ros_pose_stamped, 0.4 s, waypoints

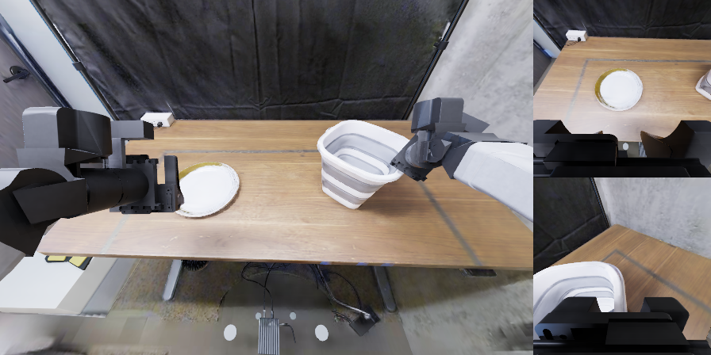R 481 -332 171, 64 -50 -59, -70 -70 -16, 19. L 336 255 214, 72 0 -69, 2 -100 1, 74. Camera 100 25 544, 68 3 -73, 2 -100 -2
right_pose: {position: {x: 0.4806, y: -0.3321, z: 0.1708}, orientation: {x: 0.809, y: -0.373, z: 0.443, w: 0.106}}
right_gripper: {position: 0.0195}
left_pose: {position: {x: 0.3362, y: 0.2555, z: 0.2135}, orientation: {x: 0.920, y: 0.010, z: 0.392, w: 0.002}}
left_gripper: {position: 0.0739}

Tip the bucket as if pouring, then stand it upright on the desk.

right_pose: {position: {x: 0.4794, y: -0.3298, z: 0.2514}, orientation: {x: 0.836, y: -0.310, z: 0.426, w: 0.150}}
right_gripper: {position: 0.0000}
left_pose: {position: {x: 0.3362, y: 0.2555, z: 0.2132}, orientation: {x: 0.920, y: 0.010, z: 0.391, w: 0.002}}
